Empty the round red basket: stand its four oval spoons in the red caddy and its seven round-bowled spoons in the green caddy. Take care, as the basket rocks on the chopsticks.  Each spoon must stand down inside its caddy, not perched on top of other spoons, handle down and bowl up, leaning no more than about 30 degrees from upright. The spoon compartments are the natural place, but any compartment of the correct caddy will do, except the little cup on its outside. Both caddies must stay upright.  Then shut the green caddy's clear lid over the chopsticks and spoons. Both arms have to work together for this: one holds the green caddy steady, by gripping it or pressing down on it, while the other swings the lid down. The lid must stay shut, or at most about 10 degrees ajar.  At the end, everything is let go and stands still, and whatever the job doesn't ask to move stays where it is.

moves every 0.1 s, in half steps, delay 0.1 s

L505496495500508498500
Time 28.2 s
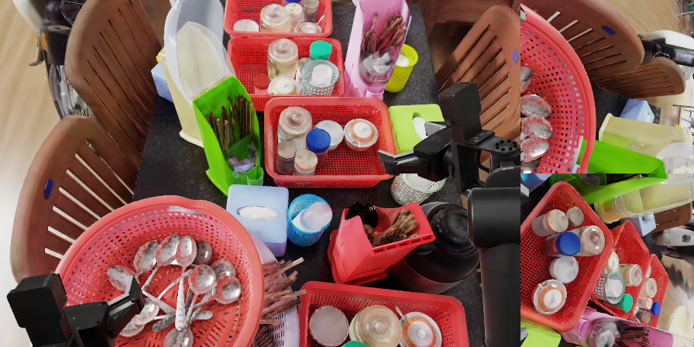C561 R563661358456560567584500555107e590655248 L439661293487558580598498518107e459653178

L508492490501518496500
L513492488498530489500
L521496490493540484500
L517498496486538479460e403486532
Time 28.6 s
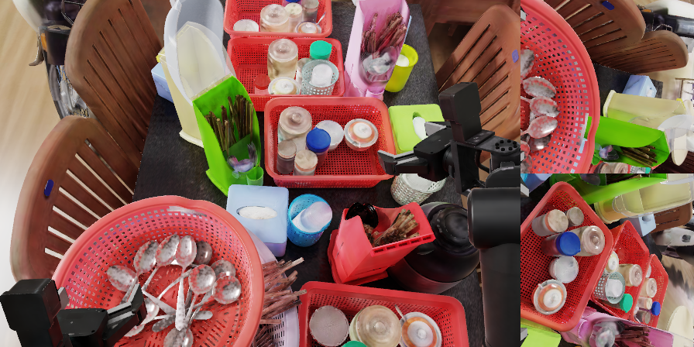C561 R563661358456560567584500555107e590655248 L443659291502559581600492503107e455652177

L516498500483536474460e404488555
L503496505484524478460
L505498505485514482461
L511500506483512482473
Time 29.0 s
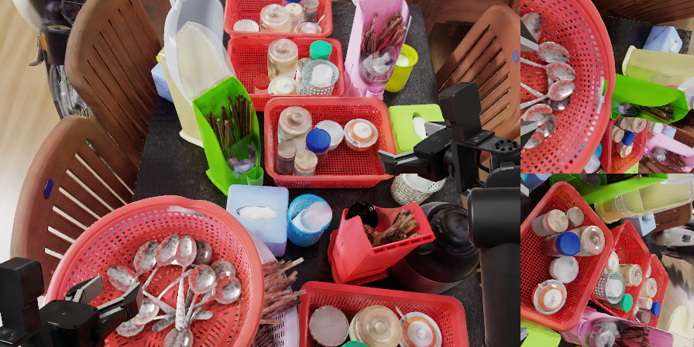C561 R563661358456560567584500555107e590655248 L449660290534564569594473480067e438650185

L510506502478512481485
L514510503471508481500
L518512504469506483500e425452543
L523518505464500486500e411428534
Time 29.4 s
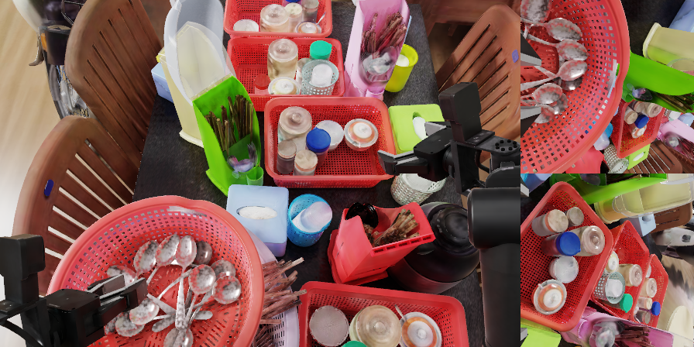C561 R563661358456560567584500555107e590655248 L453660290548568556587456478040e424644194

L526528504456494494500
L529538498457488511500
L527544500463484527500
L527540498474488533500
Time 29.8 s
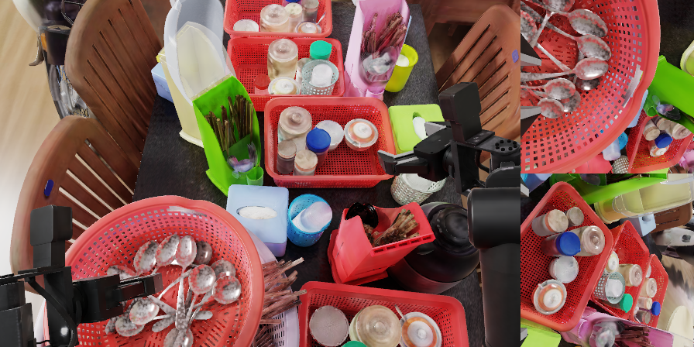C561 R563661358456560567584500555107e590655248 L458664292548579538586450497040e408630201

L523536499482492535500
L518528502491496521500
L518526504498500510500
L505516503e498496508
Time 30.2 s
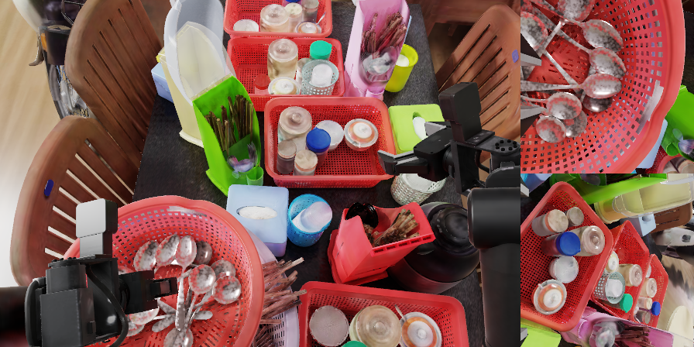C561 R563661358456560567584500555107e590655248 L462673292525592529595471510040e408630209

L504504501e493490503
hold
hold
hold
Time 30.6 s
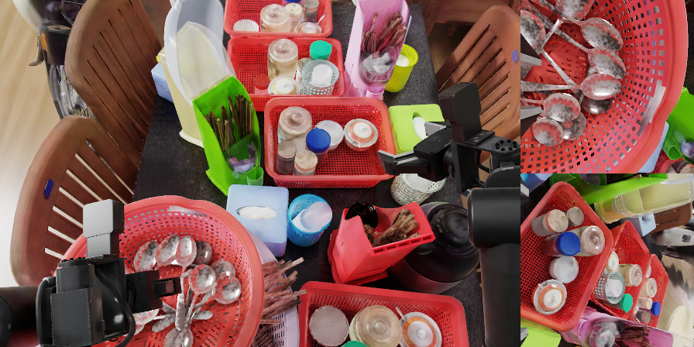C561 R563661358456560567584500555107e591655249 L462674292524593529595472510040e408630210

R501486494 L502508500499502504490
R503474488 L505516503500502508490
R494450480502492498500 L513520505499504512493
R484436472504486499500 L516520503499504516500
R470426467508474500500 L518534510499504514491e506502528
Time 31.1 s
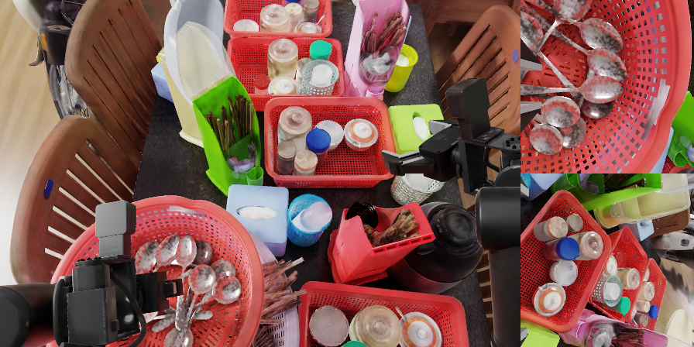C561 R563656355455561566583501556107e593654250 L463677292519594528597478509031e409631212

R457428464508464500500 L517548514500502510491e507504526
R454432465509462498460 L510544510499502506494
R448438464510462500460 L511536506
R442444465510460500461 L505524507
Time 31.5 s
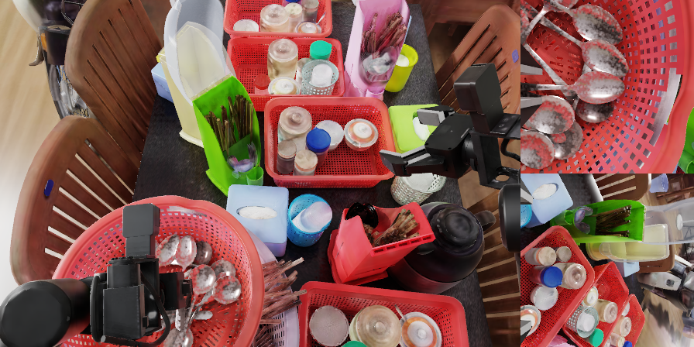C561 R555642348441558556568498573099e603650254 L466685295512595528599486507023e411633217

R440448464511460498480 L503518503
R438452466511458498492 L504512501
R436456465510458500500 L502508498e493492505
R437462468510458500500 L502504498498500500477e491488504
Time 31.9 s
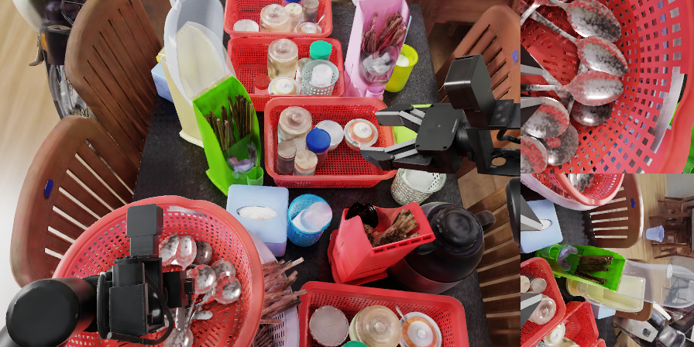C561 R541630339424554538540491591060e607646261 L466688296512595528599486507023e412634217

R435466467510458500500 L496500499500500502477
R434472467509458498500 L500498500500500500488
R432474467509458498500 L500498500500500500490
R432476467510458500500 L500490500500500500490
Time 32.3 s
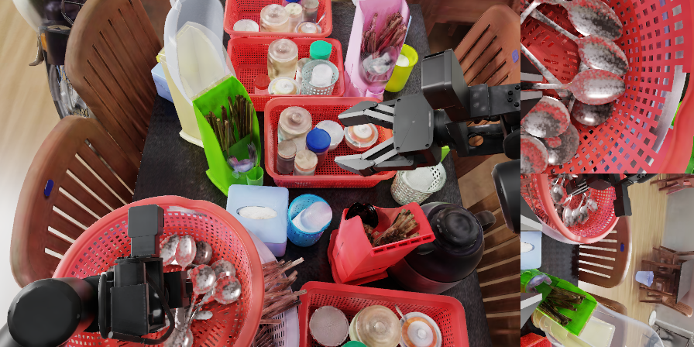C561 R527624332416552516510485598059e606643268 L466689296512595528599486507010e411633218

R432480467510456500500 L500478500500500500490
R432486467508456500500 L498458502
R431488469508458500500 L496444501e477468511
R430492466508458500500 L494434499e469458510
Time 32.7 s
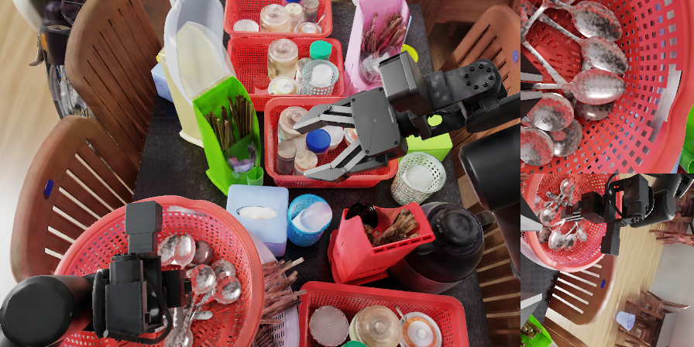C561 R513620324415552493479478595059e602640277 L466683295512596527599485507010e410631218

R428494466508456500500 L489430495
R428502466508458500500e473472549 L490428498512506503490
R426506465508458500500e471470549 L491428502523510505490
R437514470509466498500 L494442507540518507490e468458458
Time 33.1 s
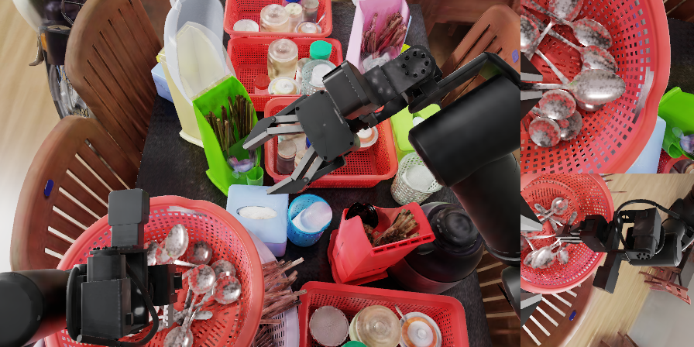C561 R500619318419552473454473585059e597637286 L465671294512595529599486505010e405624219

R443516471506472499500 L499454512552524507490e469460438
R460514479502484498500 L499466506550522507490
R472512486e495490511 L501472504544520504490
R485506493e508488510 L502480500539520500490
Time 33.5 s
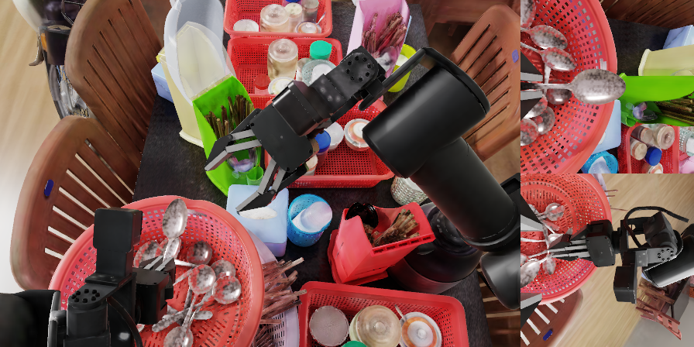C561 R488622312426554460438470573059e590635291 L464660298515578561599493484010e399616207

R498506500 L502484498537518500490
L501488496535520499490
L503490495533522497490
L503492495533524497490
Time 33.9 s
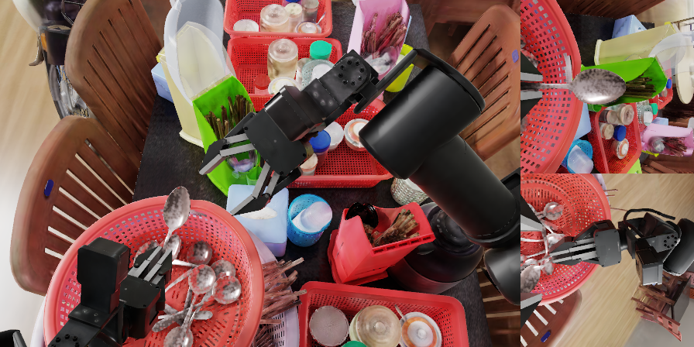C561 R487623311427554460438470572059e591633292 L465654300526556579595500469010e396606195

L503494497536528496490
Re511490506 L500496498538532494490
Re511490506 L498496500538534494490
L501492504538536496490
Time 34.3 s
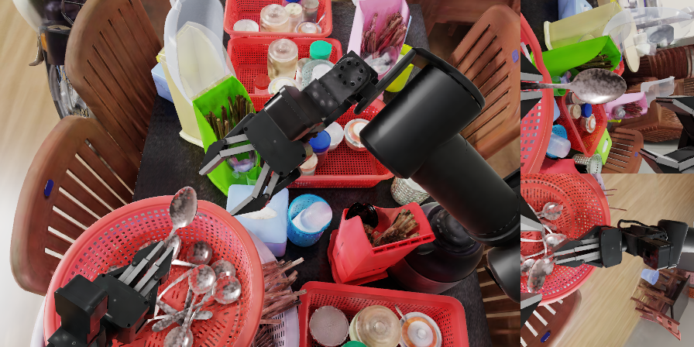C561 R487623311426554459438470573059e591633293 L466650301547530583585509449010e395601190

L506486510538540496490
L510480519535536498490
L512472529533532501490e533584519
L514472528522522501490e526564520
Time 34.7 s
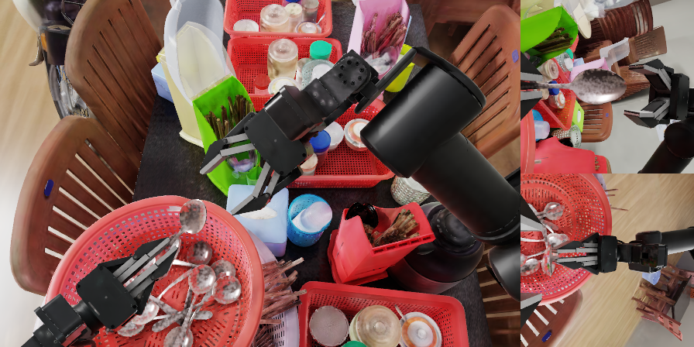C561 R487623311427555460438470572059e592632293 L469647302571508570567524430010e399612191

L509474526515510499490
L505484513506504499490
L501492506
hold
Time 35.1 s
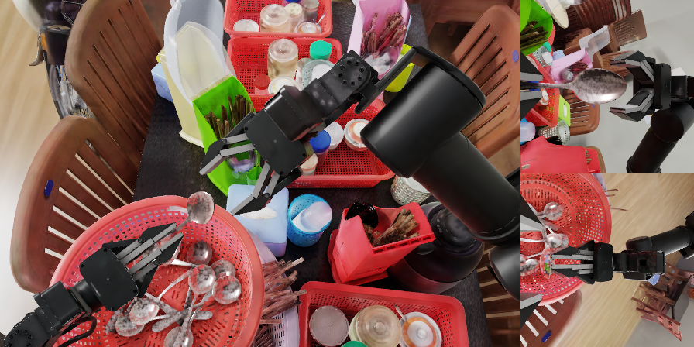C561 R487623311427554460438470572059e592632293 L471643306576503565562530427010e402620194

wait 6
R483510492
R467520483502500498500
R462522477
R466518478
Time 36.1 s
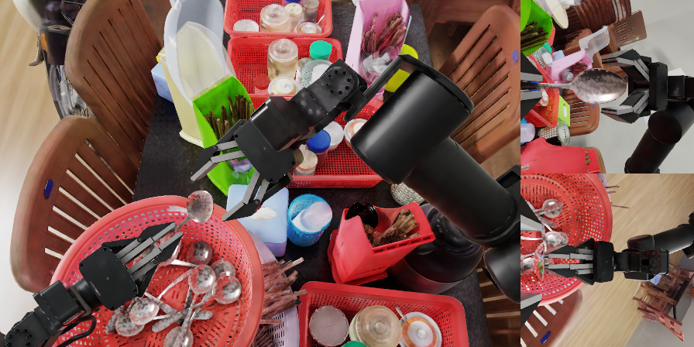C561 R483626310427555460438470572059e590633293 L471643306576502565562530427010e402620194

R477514485500498498487
R484510490500498498487
R491504496500500500472
R497502497500500500478
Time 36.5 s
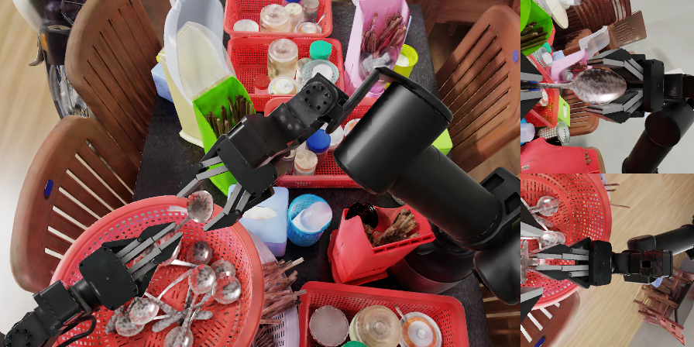C561 R479628307428556460437470571045e587634293 L471643306576502565562530427010e402620194

R500500500500500500487
R500500500500500500490
R500500500500500500490
R500500500500500500490
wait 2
L500500500502502500518
L500500500502502500518
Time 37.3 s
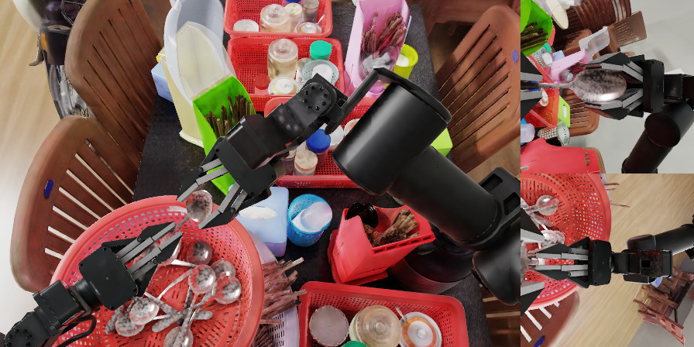C561 R479628307427556460437470571038e587634293 L471643306576502565562530427011e402620194

L500500500500500500515
L498502500500498500505
R509482504 L492504492491496502500
R519464508 L485506482484492507500
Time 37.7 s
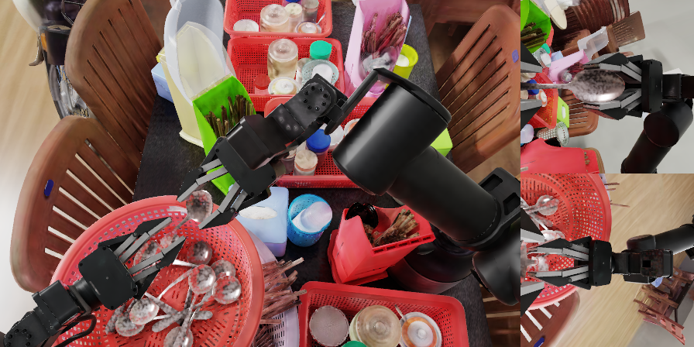C561 R479628307427556460437470572038e587634293 L471642306576502565562530428027e402621194

R539438517505484497490 L482510469472486514500
R556424523510470494490 L484518460461482520500
R572420536515462489490 L492526451454478525500
R583424534516452485490e510404559 L499530449450476524500
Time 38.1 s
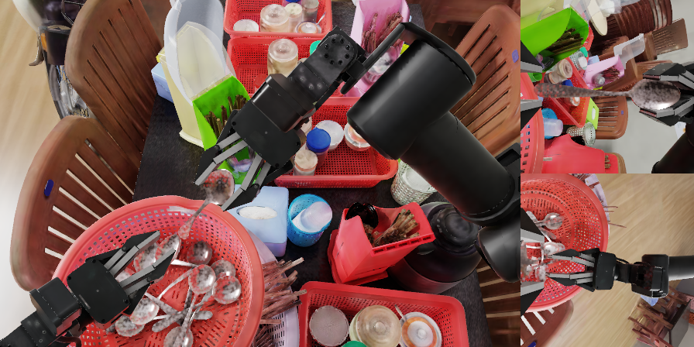C561 R488616309437560450425471559038e588625299 L466646300564527572569520431027e395601191

R583436534514454485490e525390555 L507530450450478522512
R582454536514460483490 L507526459456480523512
R573472530510466484490 L509518467463482519508
R569484530510472482490 L509512475470484516500
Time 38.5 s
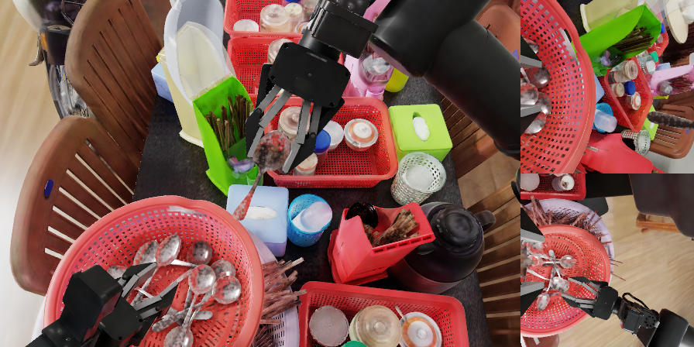C561 R505605314463569438407475528038e592603309 L466655290544562565579507439037e393590192

R562496526508478483490 L510512482472484514500
R560502523508482483490 L509512486472484514500
R559508521505484485490 L508512490472486514500
R561512522505486485490 L508514492475486513500
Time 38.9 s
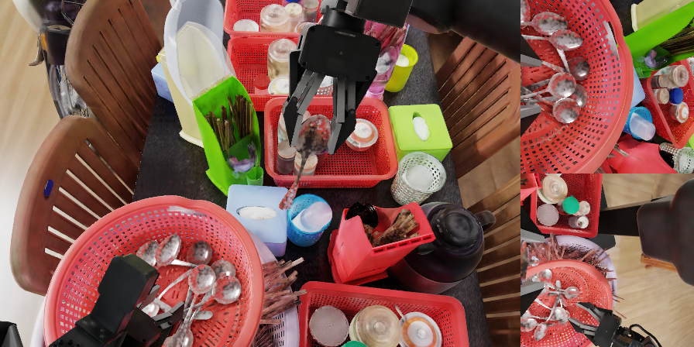C561 R517604318481574436402483510038e598579311 L467660283528581551586503449038e397609200

R566522525506488483490 L506520489472484514500
R573530524506488483490 L506528483466482515500
R586558527506490483490 L509538479460480516500
R600584530508492481490e503484495 L507544477457478519500
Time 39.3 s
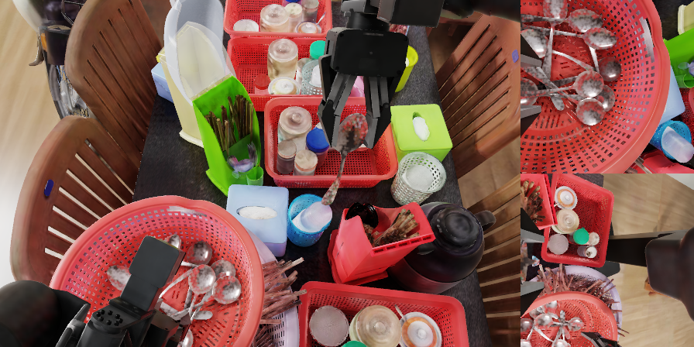C561 R531609322495578437400492498038e598564309 L468665280512593533592503460038e401618217

R589608524507496485490 L506542481464482517500
R571620520508500492490 L505536487470486514500e498458565
R549616511505502497490 L497526493479490512500e497458551
R532604505502504498490 L496520499488494510500
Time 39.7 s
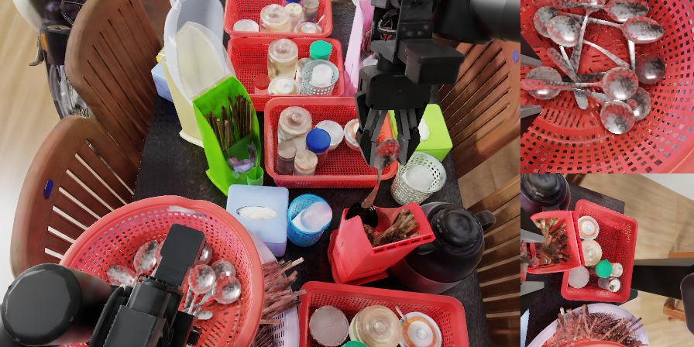C561 R546628326504582442400501494038e599565309 L469672276500599511596503471038e403616229

R514572501 L498512502493498505500
R506548499 L500504502
R500524500e491500504 Le494478509
R500508500e494492501 Le494478507
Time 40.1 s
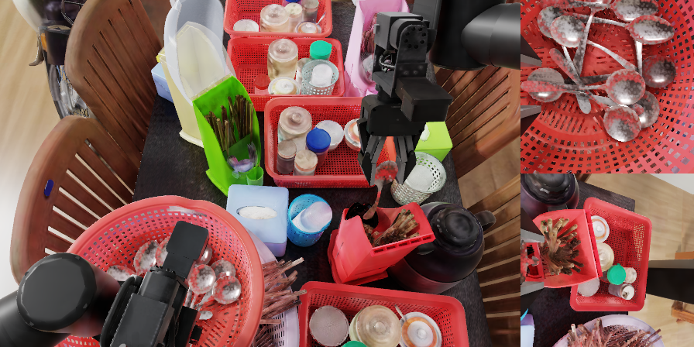C561 R550644327504582443400502496038e599572310 L469674275496600505596505473038e403613233

L495498503
hold
hold
hold
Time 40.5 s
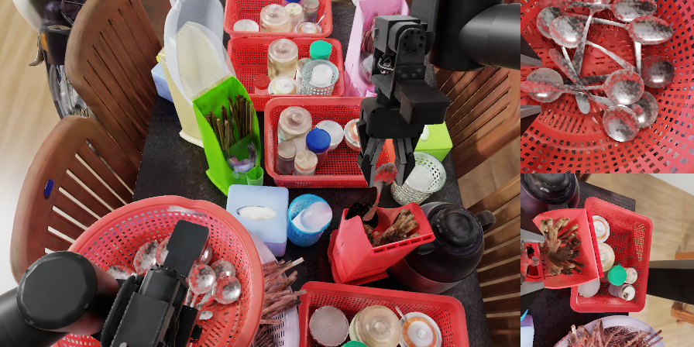C561 R550645327504582443400502496038e598572310 L469674276496600505596505472038e403611234

hold
hold
hold
hold
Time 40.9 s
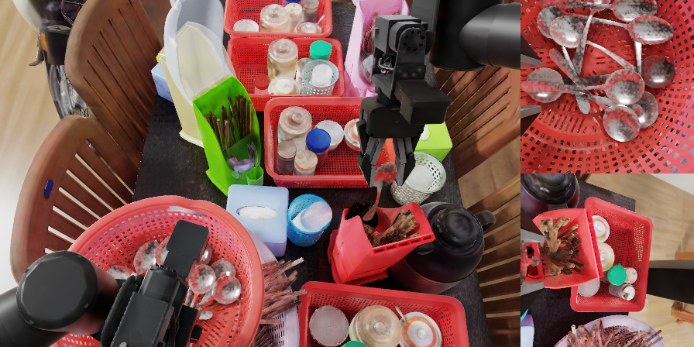C561 R550645327504582443400502496038e598572310 L469674276496600505596505472038e403611235

R499506496502500500490 L502508500495498503496
R499512494503498503490 L502516500490498508500
R502528492 L505522503485498513500
R501542494 L507522508480498516500e527462573
R501560494 L499536506482500515491
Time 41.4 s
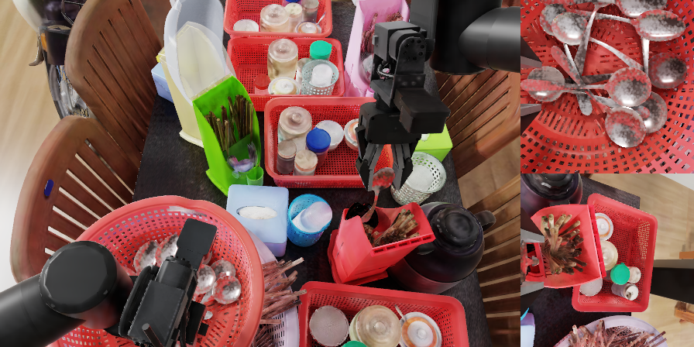C561 R550649326503583445400500496038e598573311 L469678275490599496596509474035e406610240

R499568496 L491552502487500512491
R499572496 L493548496492498507494
R501574496 L497538493e508486518
R501572496 L499526496e504472519
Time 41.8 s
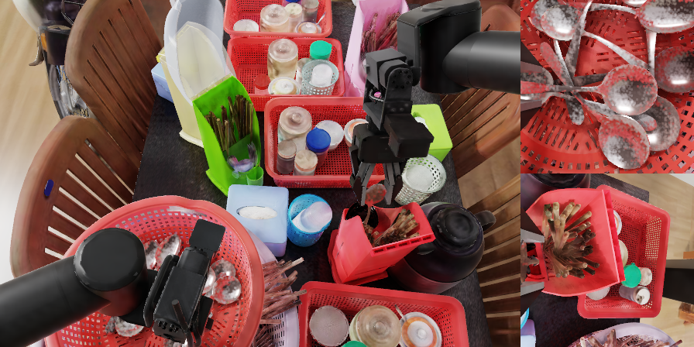C561 R550662326503583445400500495038e595581312 L469686276484598488596513474027e410609247

R501570496 L494514501
R499558496 L498508502
R499548496 L500506500
R499534496 L500504500498500500473e504468519
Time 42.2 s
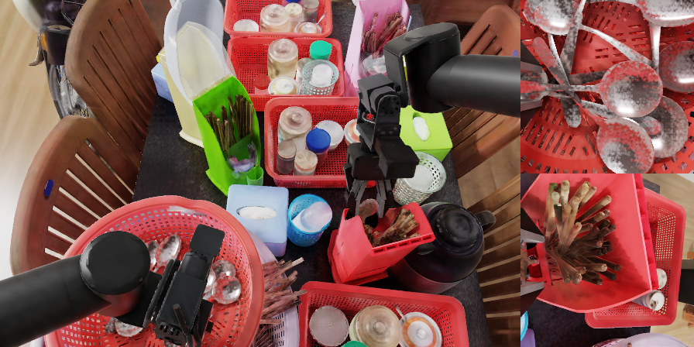C561 R550674326503583445400500496038e591589313 L468689275483598488596513474027e410606249

R500526498 L502502498498502500473e505460524
R500514500500498500514 L495496503502502502484
R498506500500500500512 L500498500502500500487
R498500500500500500508e507506497 L500490500500500500487
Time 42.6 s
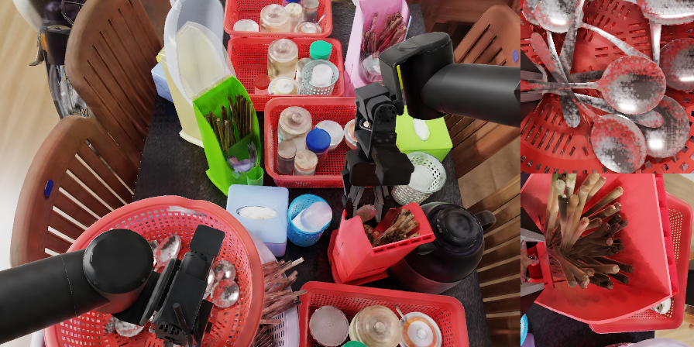C561 R550679325503583445400500495044e589593313 L468689275483598488596513474013e410600252

L500480498500500500487e501460515
R498490500497504503500 L497460503e499444516
R497478503497508505500 L493446505
R492460510494514511500 L490438506
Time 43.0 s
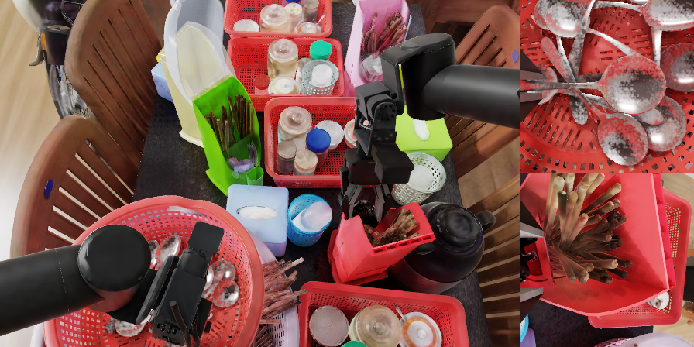C561 R549678326500583444400498497048e590593312 L468684275484598488596513474013e409595253

R481448512490520516500 L488434508
R473444512488528518500 L489428514507500495490e485430486
R465442511484532519500 L488426516512498490490e477426473
R459444509481530520516 L496434530529496478490
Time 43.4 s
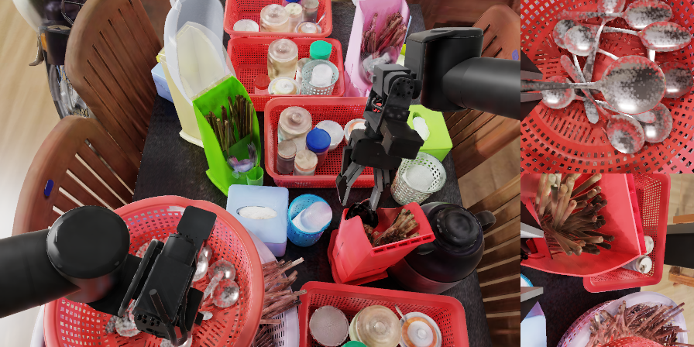C561 R544667328480576439402487515048e595591311 L466670277486599490596511474013e406586250

R455446509482530518516 L510448539545496465490
R450446505478532518510 L515460542547502463490
R446444505478532518500e531504488 L519468543547506463490
R444448502476530515500e529504488 L521480544544512467490
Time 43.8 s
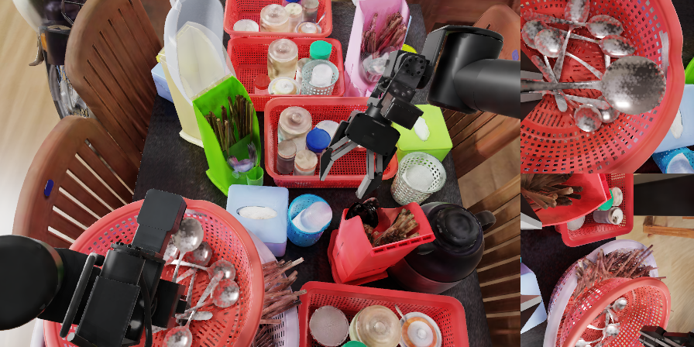C561 R535657330458564436410478538063e599590310 L468661284506598516597498475013e398583236

R439446499474530517500 L522486542543516471490
R437450497474528515500 L524492540540520476490
R435450496475528513500 L524496540537524479490
R430452493473526510500 L526500542534530485490
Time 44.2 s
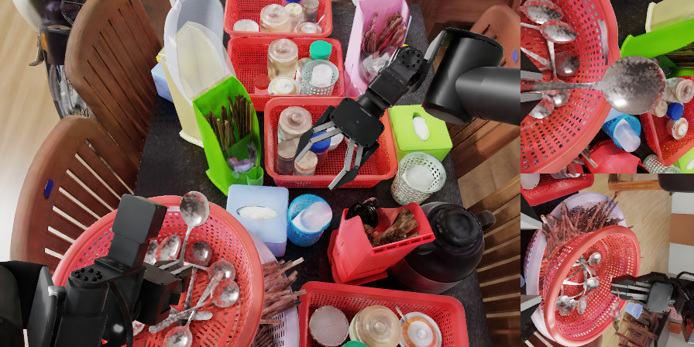C561 R520645331435545439426479564063e603590309 L472658296532582547590488459013e393588221

R427456488471524510500 L524506540533532489490
R431468481476518509500e505510497 L523512544532536493490e503530503
R438480474480514506500e503514497 L525518544529540498490e506530518
R456490476489508504500 L527518545524538503490
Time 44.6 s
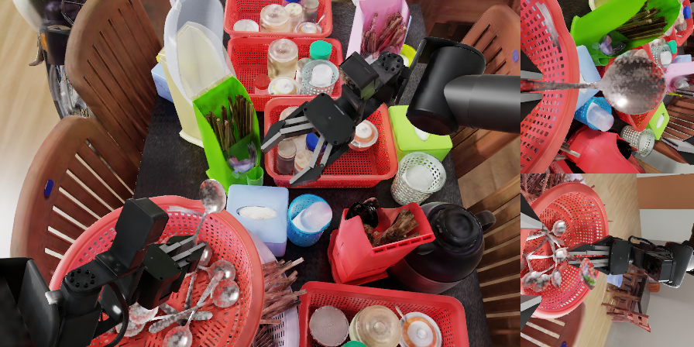C561 R505638329422530445440488579063e604589308 L477659306550566556576497435013e393592219

R474498480 L526518540519536508490
R486500489 L521512533511524506490
R495498493 L521508527505514503490
L514504511504508501490
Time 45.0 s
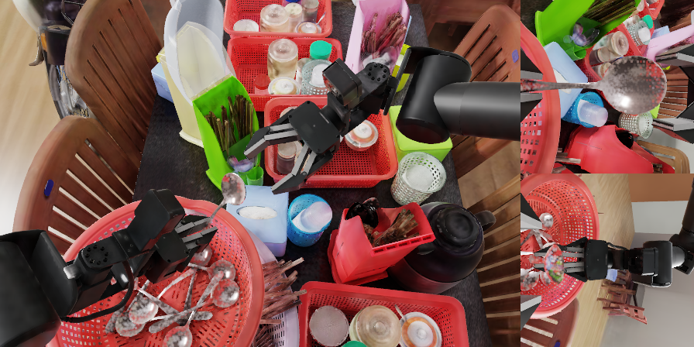C561 R500638326420527446442489581063e604590308 L480662315558562552561509421013e395595226

L508502500
L505500495
L505498497
L505498497
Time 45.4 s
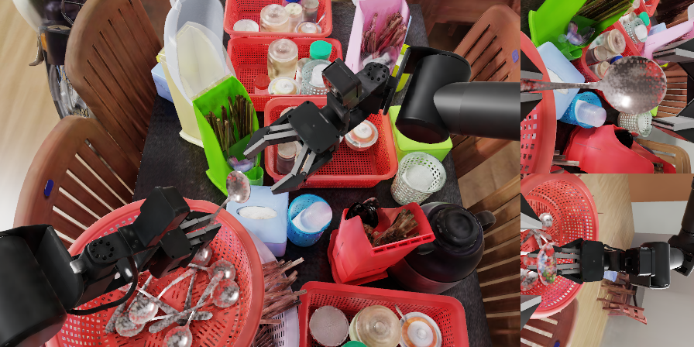C561 R500638326420527446442489581063e603590309 L481662316559562552560510420013e396596228

L504498499
hold
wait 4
R484506490498500498500
R467514481499498494500
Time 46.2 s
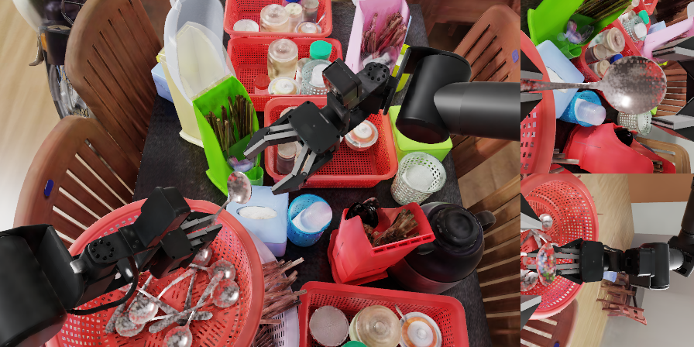C561 R500638326420527446442490581063e603590309 L482662315560562552559510420013e396595228

R462514475502496492500
R466510478502498492500
R475508484501500496488
R480506487502498500488
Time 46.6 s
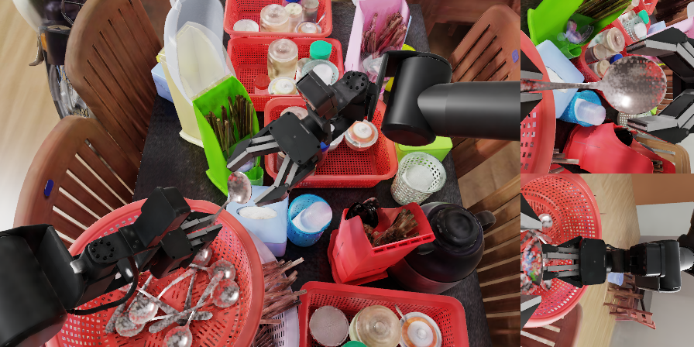C561 R493640322423531445440492580061e600590310 L482662315560562551559510420013e396595228

R491504494500500500473
R496502499500500500478
R498500502500500500486
R500500500500500500489
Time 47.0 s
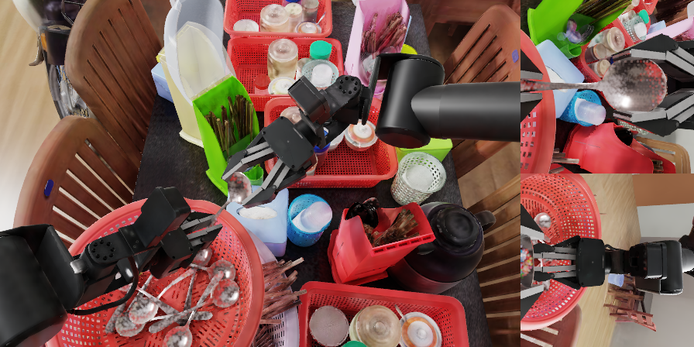C561 R491641320423531445440492579043e599590310 L482662315560562551559509420014e396595228

R500500500500500500489
R500500502500500500489
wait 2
L500500500500500500515
L500500500500500500515
L498500498500500500512
L498498498
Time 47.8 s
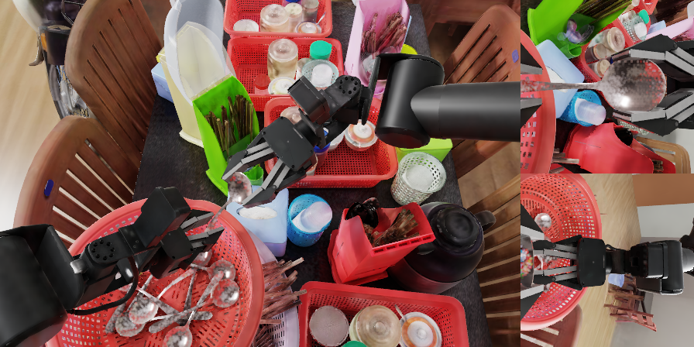C561 R492641320423531444440492579043e599589310 L482662315560562551559509420025e396595228

R503492507500508498490 L490492490495498503500
R505486513499516496490 L482486480493496505500
R508480530498532491490 L474478461487490513500
R507480542496542489490 L467476444481486522500
